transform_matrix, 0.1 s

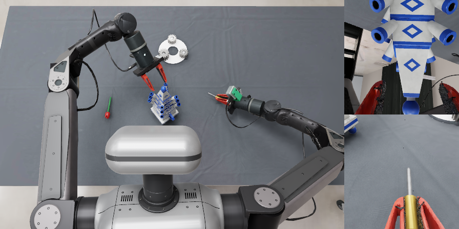R 454 -252 51, 45 78 -44, 86 -50 -1, 11. L 432 8 261, -58 -43 -70, 60 -80 0, 48. Camera 30 -19 1142, 31 -2 -95, -3 -100 1
right matrix: 0.232 0.865 0.446 0.454 0.379 -0.502 0.777 -0.252 0.896 -0.012 -0.444 0.051; gripper: 0.011
left matrix: 0.557 0.598 -0.576 0.432 0.419 -0.801 -0.427 0.008 -0.717 -0.004 -0.697 0.261; gripper: 0.048

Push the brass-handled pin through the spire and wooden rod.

right matrix: 0.223 0.864 0.451 0.456 0.380 -0.503 0.776 -0.254 0.898 -0.002 -0.440 0.058; gripper: 0.000
left matrix: 0.557 0.599 -0.576 0.432 0.420 -0.801 -0.427 0.008 -0.717 -0.004 -0.697 0.261
